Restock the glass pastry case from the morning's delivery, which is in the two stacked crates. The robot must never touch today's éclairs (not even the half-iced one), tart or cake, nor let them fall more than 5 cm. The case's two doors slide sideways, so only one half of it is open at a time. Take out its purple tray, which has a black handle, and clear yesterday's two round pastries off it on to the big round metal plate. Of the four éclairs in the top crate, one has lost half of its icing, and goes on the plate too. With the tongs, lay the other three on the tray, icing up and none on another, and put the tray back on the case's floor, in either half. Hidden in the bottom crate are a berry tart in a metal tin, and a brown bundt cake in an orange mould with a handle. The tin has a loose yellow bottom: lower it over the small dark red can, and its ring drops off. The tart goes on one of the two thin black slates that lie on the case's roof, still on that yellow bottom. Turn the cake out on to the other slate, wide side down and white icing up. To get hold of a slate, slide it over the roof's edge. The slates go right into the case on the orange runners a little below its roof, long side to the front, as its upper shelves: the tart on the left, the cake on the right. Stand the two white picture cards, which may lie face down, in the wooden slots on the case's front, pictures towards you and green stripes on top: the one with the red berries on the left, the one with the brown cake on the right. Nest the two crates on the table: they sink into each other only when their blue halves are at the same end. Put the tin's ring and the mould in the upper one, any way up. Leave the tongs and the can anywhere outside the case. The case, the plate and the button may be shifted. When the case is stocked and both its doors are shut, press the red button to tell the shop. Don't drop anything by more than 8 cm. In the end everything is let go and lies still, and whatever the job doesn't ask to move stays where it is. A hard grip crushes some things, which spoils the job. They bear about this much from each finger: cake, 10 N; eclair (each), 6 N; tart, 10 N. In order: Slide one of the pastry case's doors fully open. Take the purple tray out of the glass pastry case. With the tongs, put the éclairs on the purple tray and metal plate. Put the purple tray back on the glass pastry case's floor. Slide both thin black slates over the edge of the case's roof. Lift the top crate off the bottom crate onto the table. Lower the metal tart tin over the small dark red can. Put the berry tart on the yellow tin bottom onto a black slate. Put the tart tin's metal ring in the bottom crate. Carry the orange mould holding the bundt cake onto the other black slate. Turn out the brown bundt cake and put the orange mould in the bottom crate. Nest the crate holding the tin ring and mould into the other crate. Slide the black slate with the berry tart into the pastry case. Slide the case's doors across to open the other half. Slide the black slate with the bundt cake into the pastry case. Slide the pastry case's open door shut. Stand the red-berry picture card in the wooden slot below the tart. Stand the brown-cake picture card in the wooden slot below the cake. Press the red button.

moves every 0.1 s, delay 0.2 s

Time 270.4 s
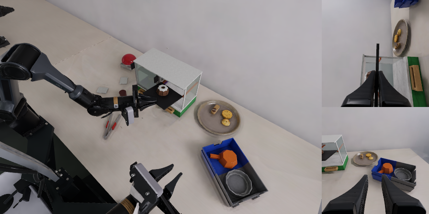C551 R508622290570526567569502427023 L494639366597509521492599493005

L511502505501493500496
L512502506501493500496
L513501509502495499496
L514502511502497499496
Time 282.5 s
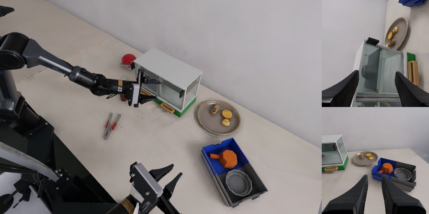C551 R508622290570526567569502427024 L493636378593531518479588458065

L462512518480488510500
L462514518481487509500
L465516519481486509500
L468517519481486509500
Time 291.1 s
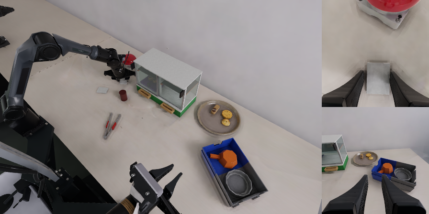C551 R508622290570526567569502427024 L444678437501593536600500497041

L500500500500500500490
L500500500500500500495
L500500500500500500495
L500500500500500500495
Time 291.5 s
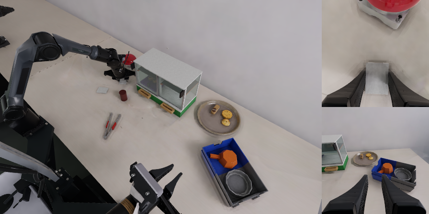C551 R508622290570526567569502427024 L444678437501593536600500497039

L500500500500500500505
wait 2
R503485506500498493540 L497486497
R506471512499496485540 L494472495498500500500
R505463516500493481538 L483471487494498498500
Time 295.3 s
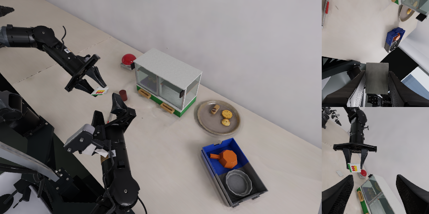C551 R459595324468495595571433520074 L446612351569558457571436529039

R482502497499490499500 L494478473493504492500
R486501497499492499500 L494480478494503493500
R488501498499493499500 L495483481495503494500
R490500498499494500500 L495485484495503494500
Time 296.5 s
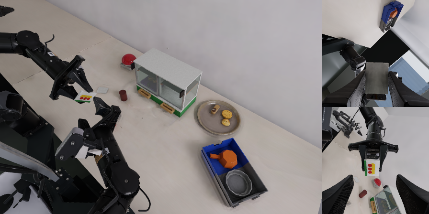C551 R449598321449501586562431538074 L442602336573542446565433536039

R500497500 L499492496500502497500
R500497501 L499492496500501497500
R500497501 L499493496500501497500
R501498501 L500493497500501497500
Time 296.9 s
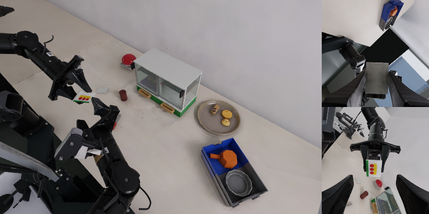C551 R448598321447501585561431539074 L442602336573541445565433536039

R501498501 L500494497
L500496498
L500497499
L500498500
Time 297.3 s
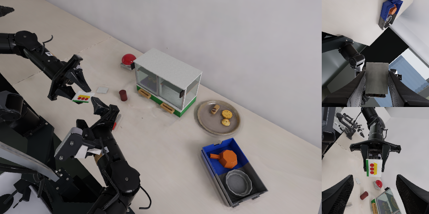C551 R448598321447501585561431539074 L442601335573540445564432536039

hold
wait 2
R501503501502502495500 L502501499494498504500
R501505501503502490500 L503503497488496508500
R502508502505503485500 L505505496482494512500
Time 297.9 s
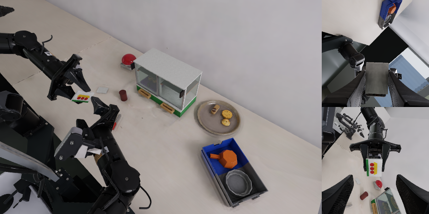C551 R448598321447501585561431539074 L442600335573539445564432536039

R502509502506504482500 L506508495480494514500
R501509501507503480500 L506510495479494515500
R502510501506503480500 L505510495479494515500
R502509500506503480500 L504511494479494516500
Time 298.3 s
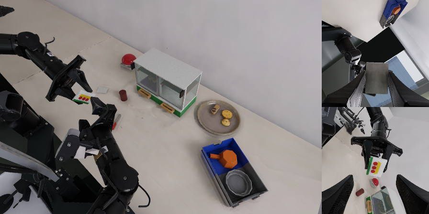C551 R448600322450505586549419533074 L444601334573536443567449554039

R502510500506503480500 L503512494479494516500
R503509500506503480500 L503513494479495516500
R503509500506502480500 L503513494479495516500
R503509499505502482500 L503513493480495516500
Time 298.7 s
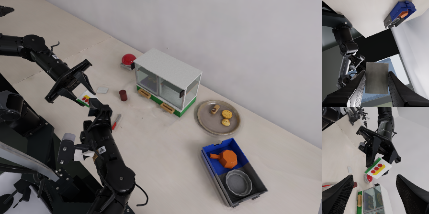C551 R449602323453508588533409526074 L446602333573534441568471567039

R502508499505502483500 L502512493481495516500
R502507499504502484500 L502511494482496515500
R503508499504502485500 L502511495484496514500
R503507499503502487500 L501510495485497512500
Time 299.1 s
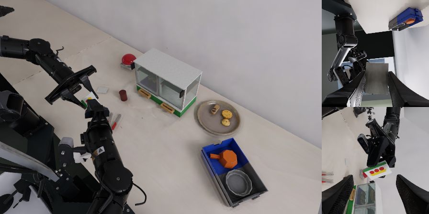C551 R449603323455511589520405522074 L447604332572533439566491574039

R503506498503501488500 L501510495487498511500
R503506498503501490500 L500509495488498510500
R502505498503501490500 L500509495490499509500
R499505503502501493500 L499508496492500507500
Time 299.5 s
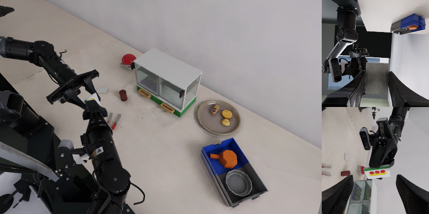C551 R450604323457513589511402519074 L448605332572532439563506577039

R497505509501501495500 L498508496495500506500
R498504508 L497507497496501504500
R499504509 L497507497497501504500
R498502510 L498506497497501503500
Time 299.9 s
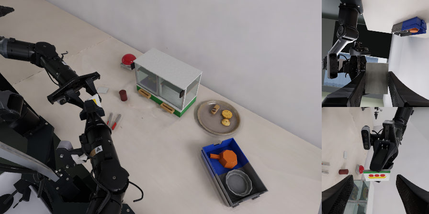C551 R448605325458514590505402517074 L449605331572532438562511578039

R498502510 L498506497497501503500
R499501508 L498505498498501503500
R499501507 L499503499
R498501507501501499500
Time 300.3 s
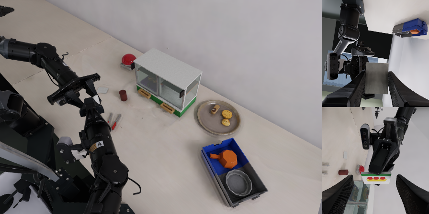C551 R447605328458514590505402518074 L448607331571532437562514577039

R498502508
R498502508
R499502505
R500501502
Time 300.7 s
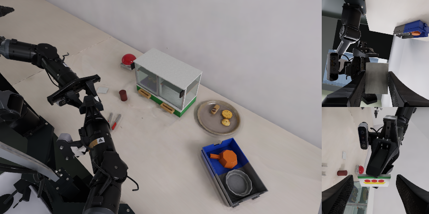C551 R446606330458513590506402517074 L448607331570532437562516577039

hold
hold
hold
R501501500501500498495
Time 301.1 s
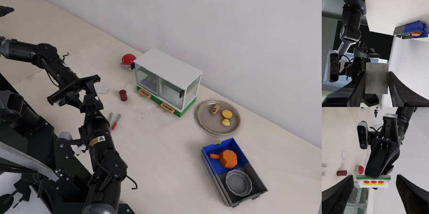C551 R446606330459513590506402517074 L448607331570532437562515577039

R501501500501500498495
R500500500500500499490
R500500500500500500490
R500501500500500500490
R500500500500500500490
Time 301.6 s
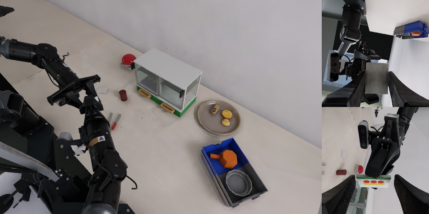C551 R447606331459513590504401516063 L448607331570532437562515577039

R500500500500500500490
R500500500500500500490
R500500500500499500490
R500500500500499500495
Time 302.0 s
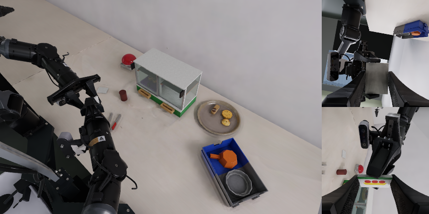C551 R447606331459513590504401517054 L448607331570532437562515577039

R499500499500499500495
R498499499500499500495
R499499500500499500505
R499500500
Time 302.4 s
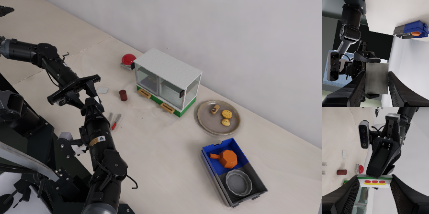C551 R447606331459514590505402517053 L448607331570532437562516577039

hold
hold
hold
L500500500500500500526
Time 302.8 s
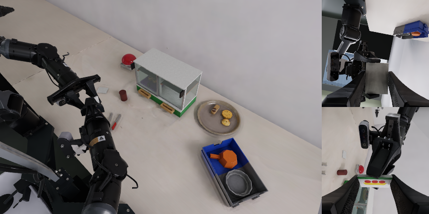C551 R447606331459514590505402517053 L448607331570532437562516577039

L500500500500500500526
L500500500500500500517
hold
hold
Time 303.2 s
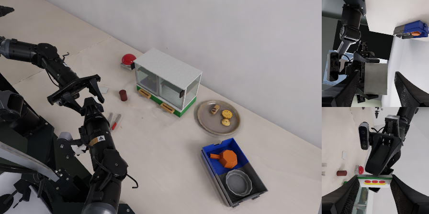C551 R446606330458513590505402517053 L448607331570532437562515577064

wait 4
L491497508
L483494517501500499500
R506496492500501503500 L485500523509501496500
R512493483500502506500 L490507524515503494500
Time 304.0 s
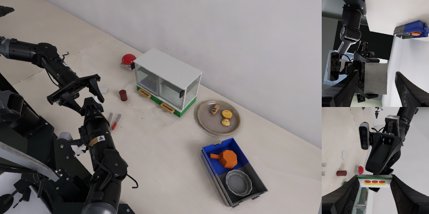C551 R446606330458513590504402517053 L447606333571532437562514577065

R512488492499503513500 L497514523520504492500
R507483503500503519500 L501517523522505491500
R508480514501504524500 L504518523523505491500
R513476520502507526500 L505519524523505492500
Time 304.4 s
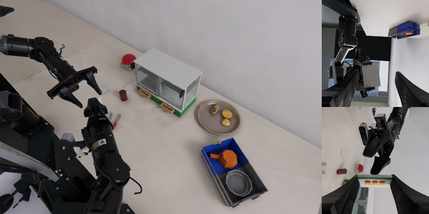C551 R449603329460510591514402517053 L444609340571538441565496576065

R518476523503508525500 L506518526523505492500
R522476524504510524500 L506518528524505492500
R525479525504511523500 L505519528524506492500
R528481526504512523500 L504519528524506492500
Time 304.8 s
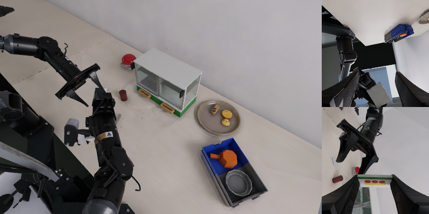C551 R454598336466500594541410514053 L445615347570545445570473567065

R528482527504512523500 L504518528524507493500
R528483528504512522500 L503518529524507493500
R525485531504512522500 L502518529524508494500
R521485533504511523500 L502518529524508494500
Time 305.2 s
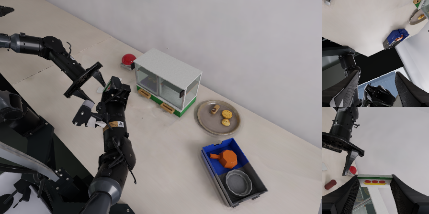C551 R463595345481493598563423506053 L445621355569553451572453551065

R517490537503511523500 L501518529524509494500
R515494539502511523500 L500518530524509494500
R513501539501511522500 L499518530524510495500
R512507538501512522500 L499517530524510495500
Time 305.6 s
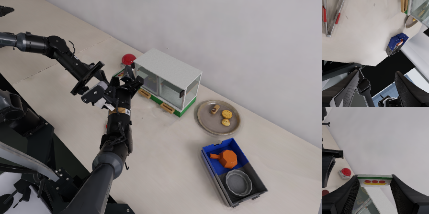C551 R468593358496490599580441497053 L445627363568559456573439530065

R510514536499513520500 L498517529523511496500
R509519534498514519500 L497517529523511496500
R507513522499511513500 L499512522517508497500
R506517518499511512500 L498511521516507498500
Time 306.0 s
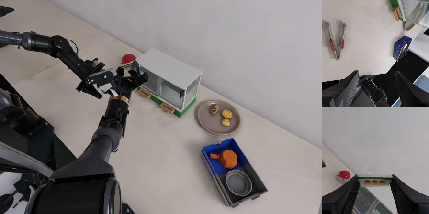C551 R471599371512494599591461487053 L443633370565566462573432506065

R504521519498512512500 L498511522517508498500
R503518516498510510500 L498510521515507498500
R502524514497511510500 L497511521515508498500
R501528513496512510500 L497511522516509498500
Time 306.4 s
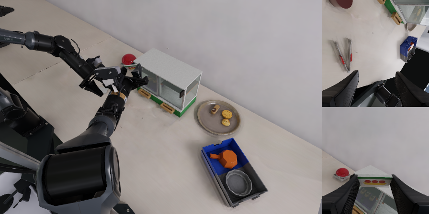C551 R472608378526502597593474476053 L442637376563570467571431486065

R499526511496511509500 L497510521515508499500
R500530511495512509500 L496511521515508499500
R501532511495513509500 L496511522516509499500
R501530511495512508500 L496511521515509499500
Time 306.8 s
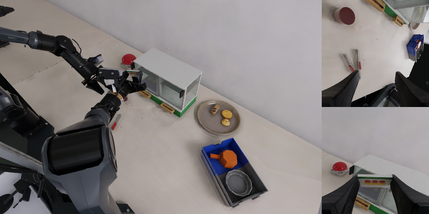C551 R471618382535511593593481467053 L440640380561573469568432472065

R503530514495512508500 L496511522515510499500
R505530518495513509500 L495511522516510499500
R505527518496512508500 L495510521515509499500
R506528520495512508500 L494510521515509499500
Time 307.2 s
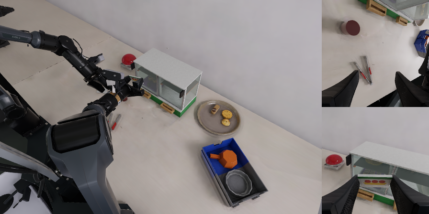C551 R472631388547523585588488454053 L438644386557577473562437453065

R507529522495511509500 L494510521514510500500
R507530524495510510500 L494510521514510500500
R505533524495509511500 L493511522515511500500
R506535524494509511500 L492512523516512500500
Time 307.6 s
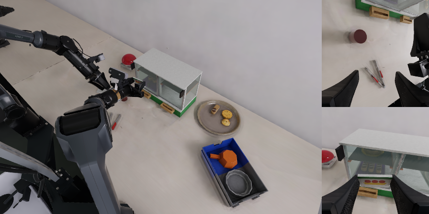C551 R473641395555532577582494444053 L436648391555580476555444438065

R505530519495507510500 L493510520514511500500
R505529516496505508500 L492511522515512500500
R505528515497504507500 L491512524516514501500
R505525514499502504500 L488514527518516501500
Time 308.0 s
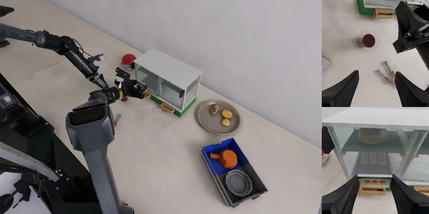C551 R474651401558541571578499437053 L433651395552583479547452426065

R506521511 L487515527519518502500
R504511507 L486515526518518502500
R502502505 L486515526518519502500
R501495504 L486514526517519502500
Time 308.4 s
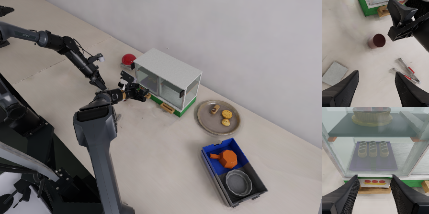C551 R476661404558545568576499435053 L428656402546587484529468410065

R500493504 L485514526517519502500
R500493504 L486514525516519502500
R500494503 L486513523515518502500
R500495502 L491509517511512502500
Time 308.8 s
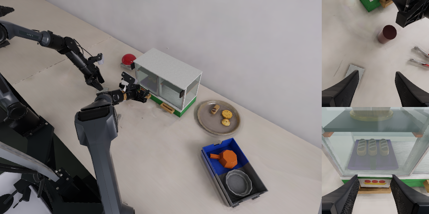C551 R476661404558544568576500435053 L424661408542590487512481403065

R500496501 L492507515510510502500
R500496501 L492506514509509502500
R500497501 L493506514508509501500
R500498500 L493505513507508501500
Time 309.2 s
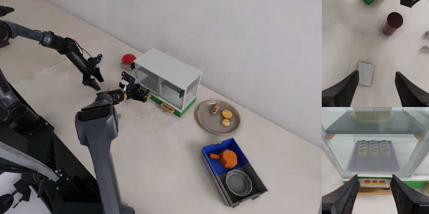C551 R476660405558544569577500436053 L421663412539591490498490401065

R500499500 L494505512506507501500
L495504512506506501500
L496503510505504501500
L496503510506504501500
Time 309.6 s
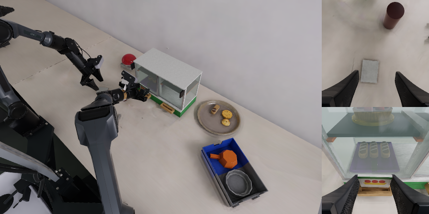C551 R476659405557544569577501436053 L419665414537592491489494401065

L496504510506505501500
L496503510505504501500
L497502508504502500500
L499501507503500500500
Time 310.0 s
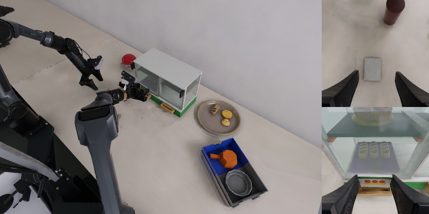C551 R476659405557544569577501436053 L417666415536593492484498401065

L500500506
L500500505
L500500505
L500500504
